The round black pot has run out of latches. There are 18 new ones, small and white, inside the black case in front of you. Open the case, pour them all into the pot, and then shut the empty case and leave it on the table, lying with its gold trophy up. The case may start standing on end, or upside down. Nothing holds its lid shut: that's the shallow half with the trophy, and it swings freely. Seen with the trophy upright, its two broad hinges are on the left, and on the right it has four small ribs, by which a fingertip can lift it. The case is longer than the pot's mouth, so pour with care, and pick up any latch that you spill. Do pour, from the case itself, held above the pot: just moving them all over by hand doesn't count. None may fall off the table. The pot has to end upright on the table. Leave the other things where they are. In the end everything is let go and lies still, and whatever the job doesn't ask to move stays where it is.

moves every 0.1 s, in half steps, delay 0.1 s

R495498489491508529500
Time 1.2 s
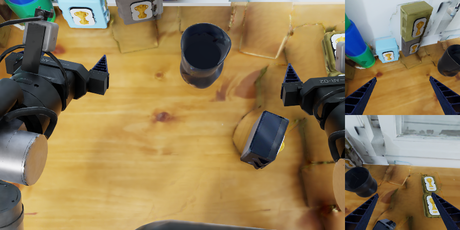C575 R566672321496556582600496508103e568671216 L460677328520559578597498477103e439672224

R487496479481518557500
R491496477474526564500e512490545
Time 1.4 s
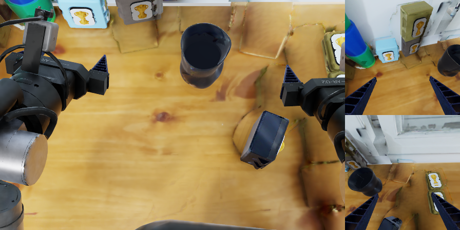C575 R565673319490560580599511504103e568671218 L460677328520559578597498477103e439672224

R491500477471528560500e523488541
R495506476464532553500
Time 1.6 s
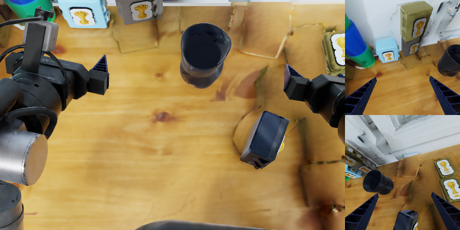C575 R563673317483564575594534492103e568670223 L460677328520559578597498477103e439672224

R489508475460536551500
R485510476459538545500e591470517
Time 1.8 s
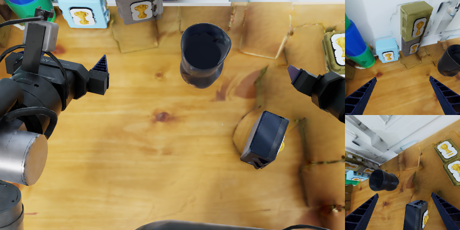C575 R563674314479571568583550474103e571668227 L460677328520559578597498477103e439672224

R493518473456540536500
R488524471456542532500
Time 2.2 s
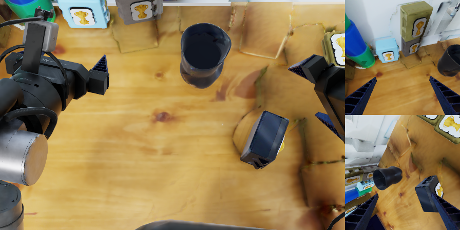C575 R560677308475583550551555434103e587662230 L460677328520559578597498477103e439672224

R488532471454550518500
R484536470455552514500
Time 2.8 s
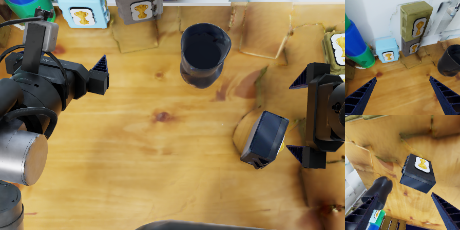C575 R556688299483596520489518402103e598652235 L460677328520559578597498477103e439672224

R484550470464562498500e502486520
R492530481480534498500e505488511
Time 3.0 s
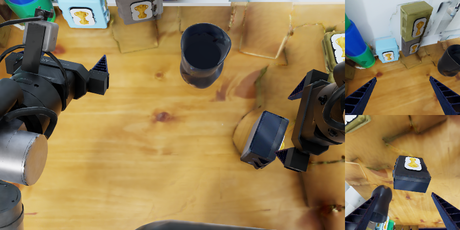C575 R554693296486598510466505406103e598651238 L460677328520559578597498477103e439672224

R500508496496506499500
hold
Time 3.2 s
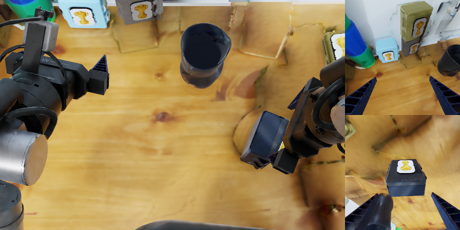C575 R554696294487599506458500409103e598650238 L460677328520559578597498477103e439672224

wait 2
R498520498500496500500
R498542496500494500500
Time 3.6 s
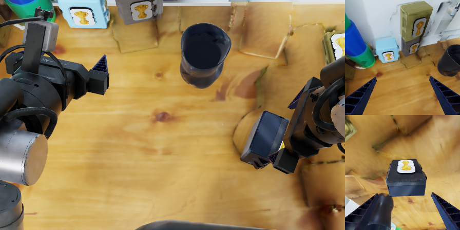C575 R554696294487599506459500409103e598650238 L460677328520559578597498477103e439672224

R499550492
R497544494498496500500e521484493
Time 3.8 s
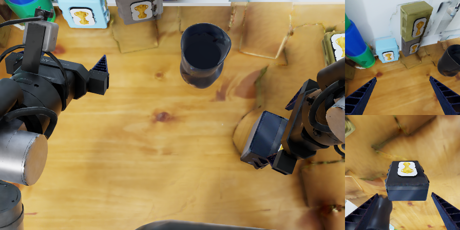C575 R554700294487599506460501408103e599651237 L460677328520559578597498477103e439672224

R496534497e528474501
R504526498
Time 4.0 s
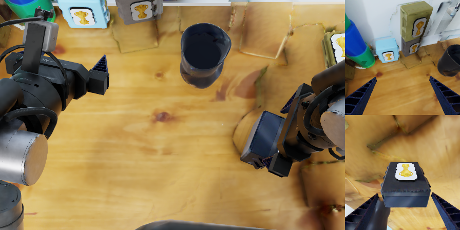C575 R553705294486599506461500408103e600650236 L460677328520559578597498477103e439672224

R498512498498500500460
R500504500500500500460
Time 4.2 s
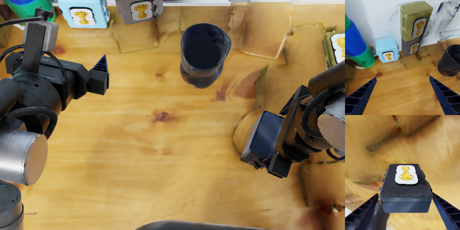C575 R553707294487599505462500408097e602648236 L460677328520559578597498477103e439672224

R500502500500500500460
R500502500500500500460
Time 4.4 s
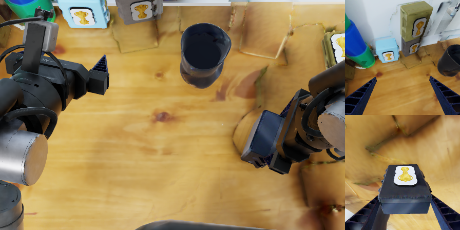C575 R553707294487599505462500408089e602648236 L460677328520559578597498477103e439672224

R500502498500500500460
R500502498500500500460
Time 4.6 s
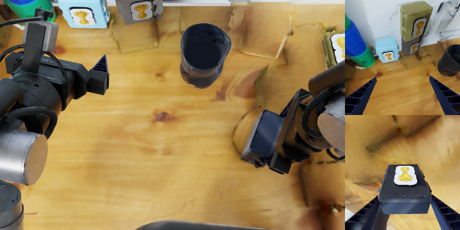C575 R553707294487599505462500408089e602648236 L460677328520559578597498477103e439672224

R500492498
R500484500
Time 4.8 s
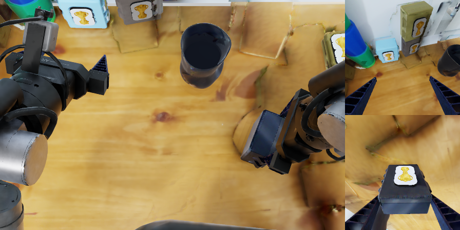C575 R553707294487599505462500408089e602648236 L460677328520559578597498477103e439672224

R497484510500474500490e516464530
R495488525500446500490e512452547
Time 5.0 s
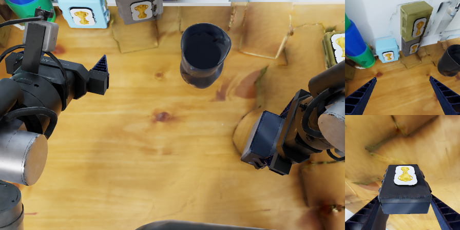C575 R553706294486599504466499406089e602647238 L460677328520559578597498477103e439672224

R500492530502440498490
R495494529500440500490
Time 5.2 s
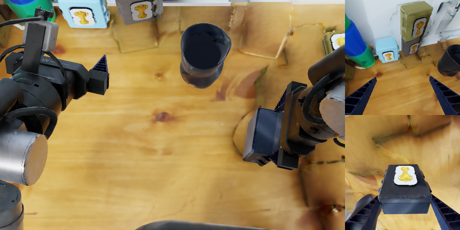C575 R553705296486599502487500401089e603642243 L460677328520559578597498477103e439672224

R493496527500440500490
R493496527500440500490
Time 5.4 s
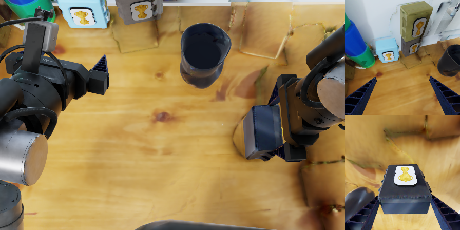C575 R552704299486599499510500400089e601640247 L460677328520559578597498477103e439672224

R493496525498440500490e474464552
R493496527498440500490e470462552
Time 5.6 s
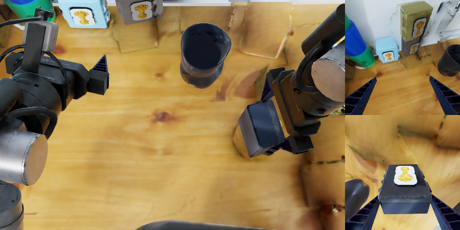C575 R551704301486599495532500405089e598638252 L460677328520559578597498477103e439672224

R495496529505442491490
R493494527510444485490
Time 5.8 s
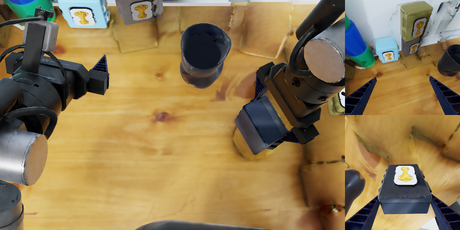C575 R551704304489599493552500415089e595634257 L460677328520559578597498477103e439672224

R491492523518446480490
R493492523525448477490
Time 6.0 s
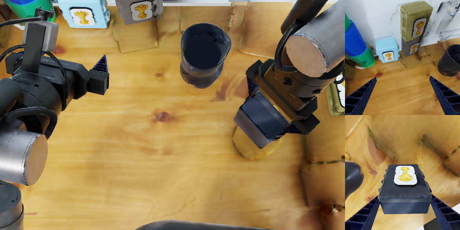C575 R550704307496600496568500427089e592633260 L460677328520559578597498477103e439672224

R490494519530446478490e505478509
R489496522530448480490e512478503
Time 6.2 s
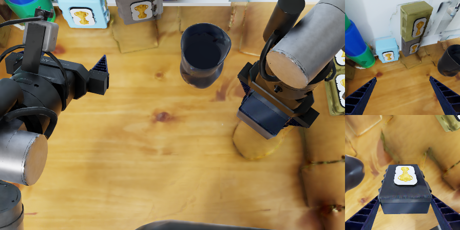C575 R550703309504600506581500441089e592631261 L460677328520559578597498477103e439672224

R495500523534454482490
R491504523538458483490
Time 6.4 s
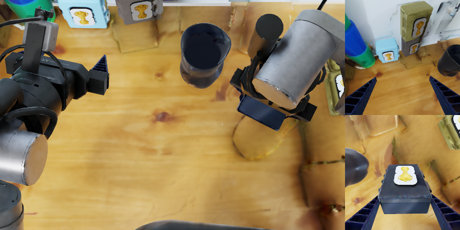C575 R549703312509598519590500457089e593629261 L460677328520559578597498477103e439672224

R491516523548476482490
R487524524556492481490
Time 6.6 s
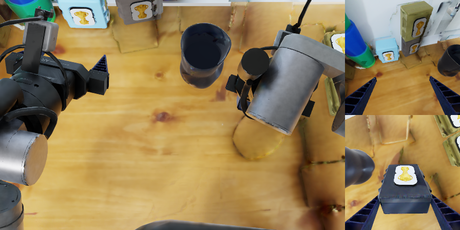C575 R549704316513592536595500467089e594630260 L460677328520559578597498477103e439672224

R483528492531496490490
R481526464
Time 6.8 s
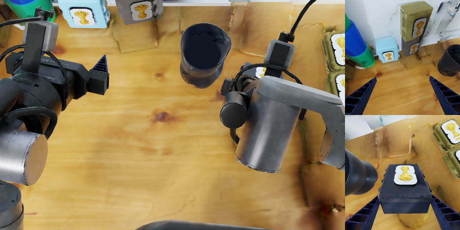C575 R547706318517583552595500469090e594634258 L460677328520559578597498477103e439672224

R488526455
R483536440
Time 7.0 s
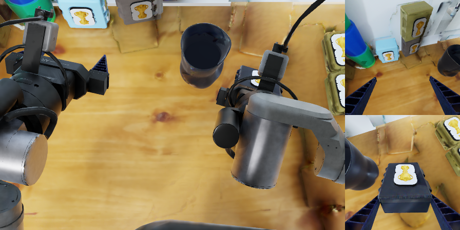C575 R546708316517582555595501470090e594636257 L460677328520559578597498477103e439672224

R481548430
R484550433
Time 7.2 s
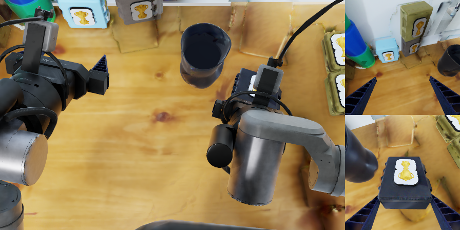C575 R544711310517582555595501470089e593639255 L460677328520559578597498477103e439672224

R485554441498500498490
R486552453
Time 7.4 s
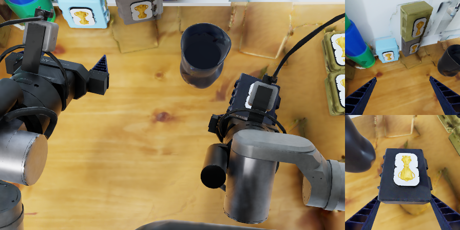C575 R543716304517582555595500470089e592642253 L460677328520559578597498477103e439672224

R490540467
R496526480
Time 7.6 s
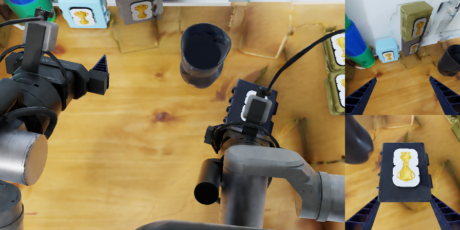C575 R541721301518582555595500470089e591645252 L460677328520559578597498477103e439672224

R499510494527500493490
R502502500552500484490
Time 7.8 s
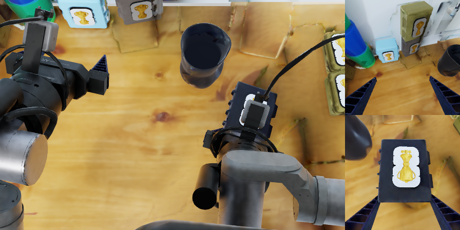C575 R541722301519579559595500470089e590647250 L460677328520559578597498477103e439672224

R499504488558500479490
R503504496560500479490e448568440
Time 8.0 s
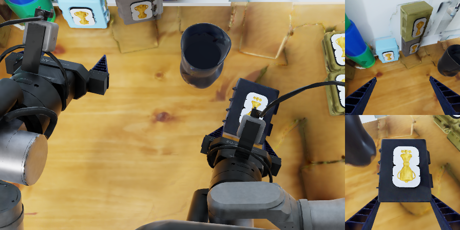C575 R541721301523564574595501470089e586653247 L460677328520559578597498477103e439672224

R505508495560500479490e443568428
R511512495560502479490
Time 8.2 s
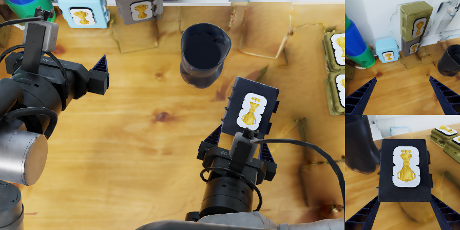C575 R540721301526543586595501470089e580659241 L460677328520559578597498477103e439672224

R507508495534502484490
R508504497509502491490e488512481
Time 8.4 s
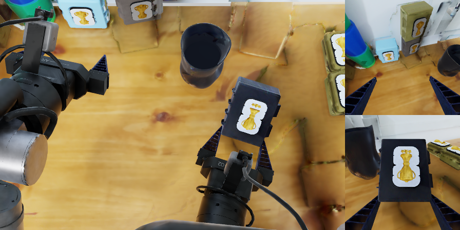C575 R541722301529525592595501470089e574664236 L460677328520559578597498477103e439672224

R504498500475502507490e540488499
R501500496446502519490
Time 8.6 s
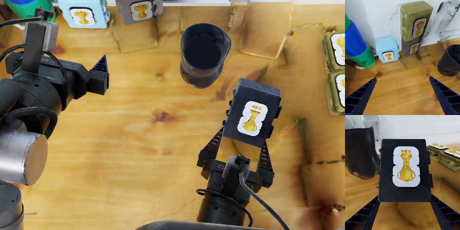C575 R541722300529526592595498470089e574665235 L460677328520559578597498477103e439672224

R500496496437502526490
R493498493437500526490
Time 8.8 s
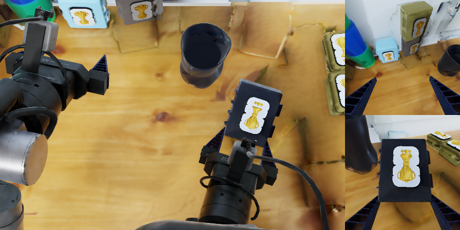C575 R542722300528546584595498469089e581661237 L460677328520559578597498477103e439672224

R491500493444500521490e538474513
R489502493454500518490e521482509
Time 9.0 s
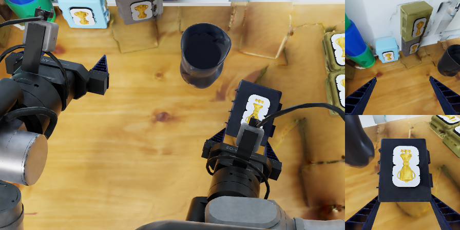C575 R542723300524566571595498470089e586657240 L460677328520559578597498477103e439672224

R495502495467502514490
R498502496477502511490
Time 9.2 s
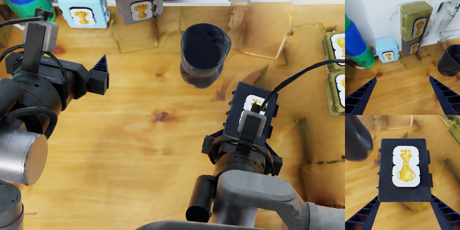C575 R541723299520577561595499470089e588656241 L460677328520559578597498477103e439672224

R498502498489502505514
R498502498496500502514
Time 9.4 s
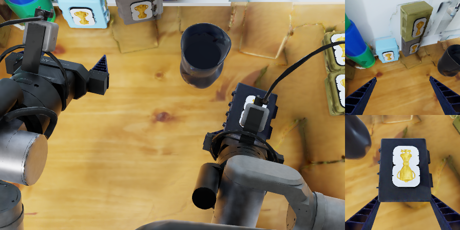C575 R541723299518581555595500470089e589654242 L460677328520559578597498477103e439672224

R500502498498500500512
hold
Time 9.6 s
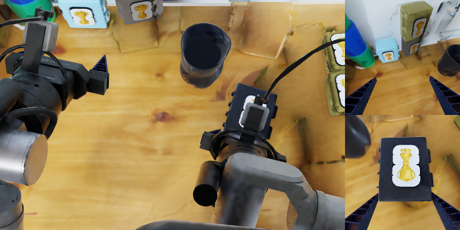C575 R541723299517582555595500470101e589654242 L460677328520559578597498477103e439672224

hold
hold
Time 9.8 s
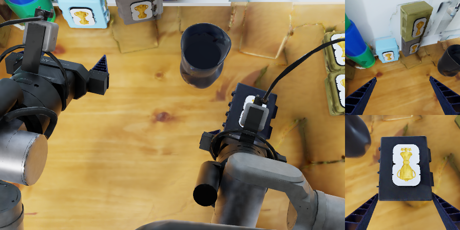C575 R541723299517582554595500470102e589654242 L460677328520559578597498477103e439672224

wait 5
R502508502514500496500
R504516503525500493500
R503528492525500491500
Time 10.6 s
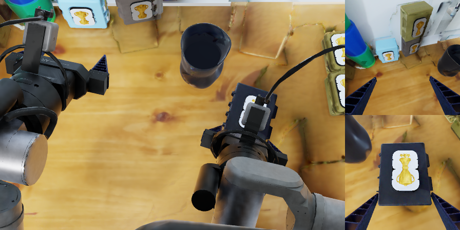C575 R542723300520577560595500469102e589655241 L460677328520559578597498477103e439672224

R503526494527500491500
R508522503515500494500
